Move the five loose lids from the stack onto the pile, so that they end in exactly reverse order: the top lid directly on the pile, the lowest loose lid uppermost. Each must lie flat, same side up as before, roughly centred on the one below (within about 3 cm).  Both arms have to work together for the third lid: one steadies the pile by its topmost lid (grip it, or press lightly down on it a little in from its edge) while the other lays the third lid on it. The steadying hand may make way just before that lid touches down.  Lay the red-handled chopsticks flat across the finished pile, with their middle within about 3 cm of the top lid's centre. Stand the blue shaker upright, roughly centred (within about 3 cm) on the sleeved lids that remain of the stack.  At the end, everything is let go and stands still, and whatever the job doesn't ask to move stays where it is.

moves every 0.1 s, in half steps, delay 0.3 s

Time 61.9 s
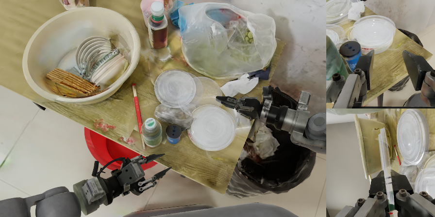C571 R540711331410521539519598493010e647634244 L504707288581541541547496412039e370630227

R538498430
R525502449
R520526458
R522544458
R519546470
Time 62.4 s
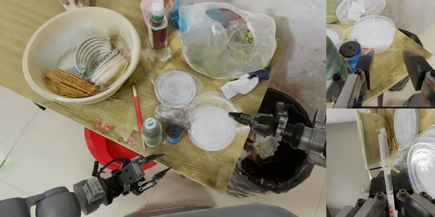C571 R547709318410521539519598492010e649621241 L504707288581541541547496412039e370630227

R509534489
R504522500497500494522
R504522498497500490522
R502518498495500488518
R500514500495500490506
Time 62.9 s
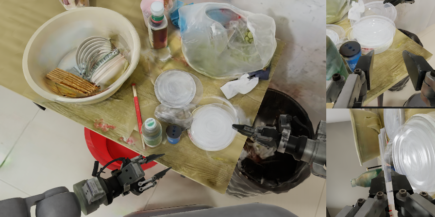C571 R550716312410522538520598491011e649621241 L504707288581541541547496412039e370630227

R500510500497500490500
R502514500497500488500
R518510494497500494500
R531504489
R541512482
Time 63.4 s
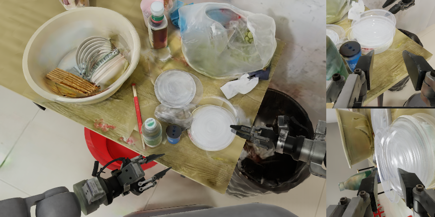C571 R551720312413532537529595487030e649619241 L504707288581541541547496412039e370630227

R538514480
R533512485
R531492487
R531474485
R521482490
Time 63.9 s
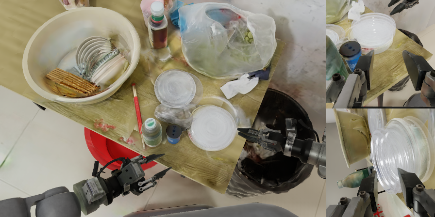C571 R557721309413532537530595487030e649616240 L504707288581541541547496412039e370630227

R507498493
R501502494
R502502496
R502504496
R502504496
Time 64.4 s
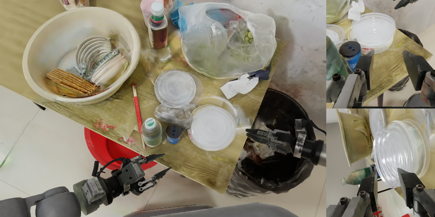C571 R561717308413533537530594487030e649610240 L504707288581541541547496412039e370630227

R502502498
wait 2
R486500525500500496500
R471498551
R470488547
R470490549502498498500
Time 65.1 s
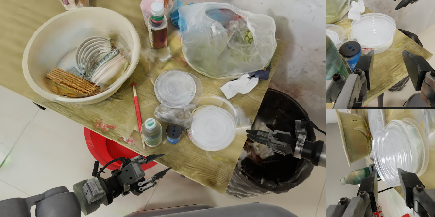C571 R561718308414535537532594486030e649611240 L504707288581541541547496412039e370630227

R469496559
R461486572502498498500
R463490572502498496500
R463488574502498496500
R463486574
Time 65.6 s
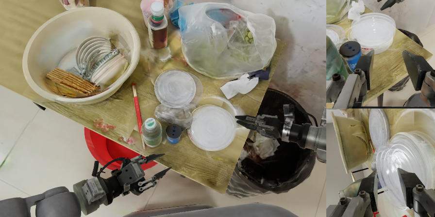C571 R554718320415538535535592485030e649618241 L504707288581541541547496412039e370630227

R463498572502500498500
R462512568502500496500
R465514555
R472524541
R478538526
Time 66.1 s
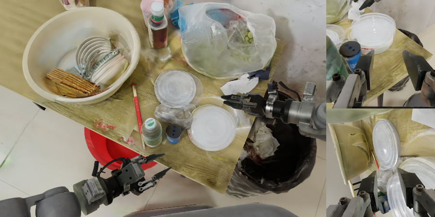C571 R545719336416542534539591484030e647633245 L504707288581541541547496412039e370630227

R484542518
R491528511
R493522509
R495522509
R493522507
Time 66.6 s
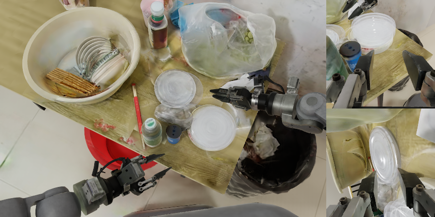C571 R539727343416542534539591485030e643646250 L504707288581541541547496412039e370630227

R495518507
R495514507
R497514506
R497514506
R496514504e495502514
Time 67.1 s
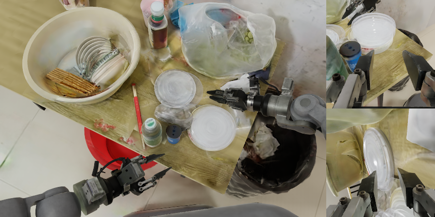C571 R537732344416542534539591485030e642650251 L504707288581541541547496412039e370630227

R496508504e497496514
R498504504
R503500506
R502498504
hold
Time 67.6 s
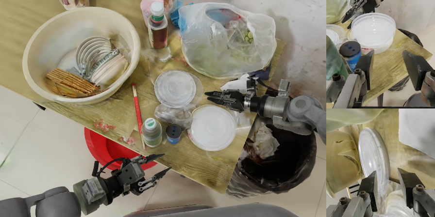C571 R536735344416542534539591485030e641651253 L504707288581541541547496412039e370630227

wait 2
R489500507
R479502514498498500500
R469504515
R469504515
R477504510
R484504505
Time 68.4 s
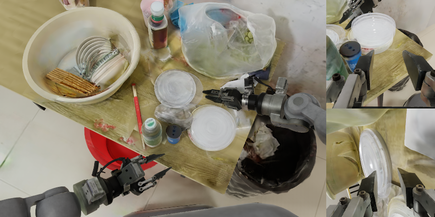C571 R534735346416542533540591484030e639652255 L504707288581541541547496412039e370630227

R494504503500500500469
R496502500500500500469e501494508
R498502500500500500480e501492508
R502506498500500498484
R502506496500500498484
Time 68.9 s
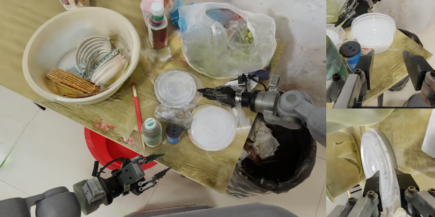C571 R530735348415542533539591485019e637655257 L504707288581541541547496412039e370630227

R502506496500500498484
R502480498502500504490
R502456498505500512490
R498426500508500517490
R494412501508500521486
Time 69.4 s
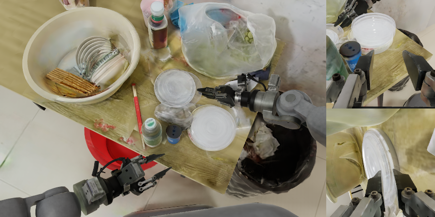C571 R529734348415541534538591485016e638654257 L504707288581541541547496412039e370630227

R491414493508498521489
R490426483508500519490
R493456489505500512490
R495484494500500504490
R496492500
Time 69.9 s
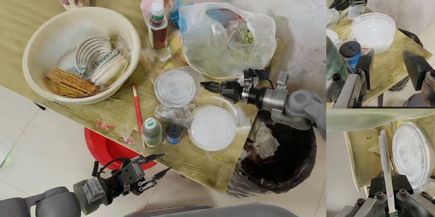C571 R529717347410526535524597491010e641649254 L504707288581541541547496412039e370630227

R496492500
R496492502
R498492502
R498494502
R498496500
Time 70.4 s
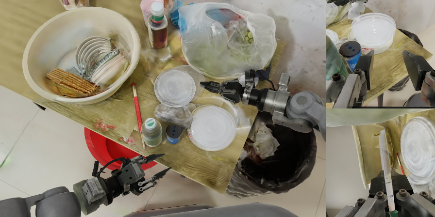C571 R528714346409523536521597492010e642648253 L504707288581541541547496412039e370630227

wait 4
R518494478
R536488456
R547494441
R546496437
R541498442500500498491
R541498442
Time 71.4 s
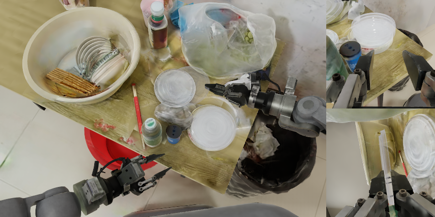C571 R532710341409521536520598493010e644642250 L504707288581541541547496412039e370630227

R542496438
R543498442498502498491
R543500442
R542502436
R541504444
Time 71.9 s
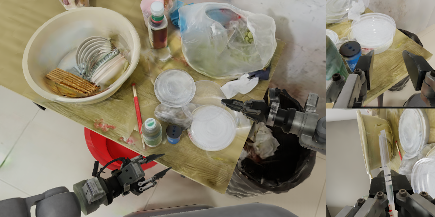C571 R543707328410521537520598494010e648627243 L504707288581541541547496412039e370630227

R532526455
R527544461
R516544476
R507532491
R502522498497502494522
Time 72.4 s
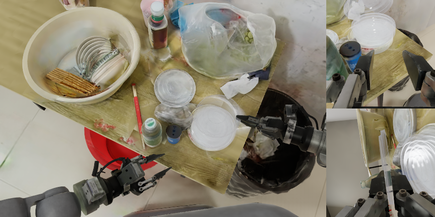C571 R552708316410521538520598494010e649616240 L504707288581541541547496412039e370630227

R502520498495502490522
R500516496495500490518
R500516496495498490506
R500514500495500490500
R500512500495500490500
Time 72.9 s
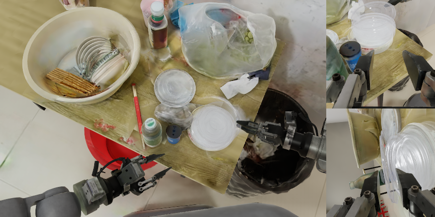C571 R554715314411526538524597491027e649618240 L504707288581541541547496412039e370630227

R513508493497500494500
R529506487
R539510482
R539514482
R531512485
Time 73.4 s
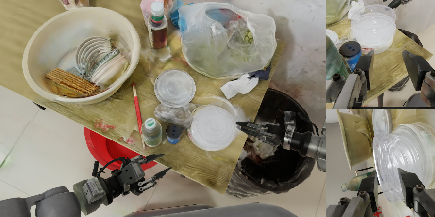C571 R555717313413533537530595488030e649616240 L504707288581541541547496412039e370630227

R529494485
R529474483
R519480488
R505496493
R498502496
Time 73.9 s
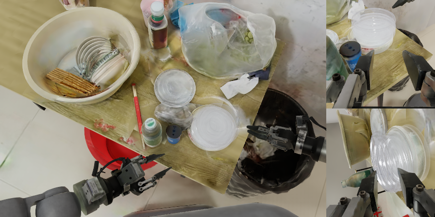C571 R563716310413533537531594488030e649612239 L504707288581541541547496412039e370630227

R500504496
R500504496
R500504496
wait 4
R477486508501494488500
R453472516500490476500
R432458528504488476500
R426466527504488478500
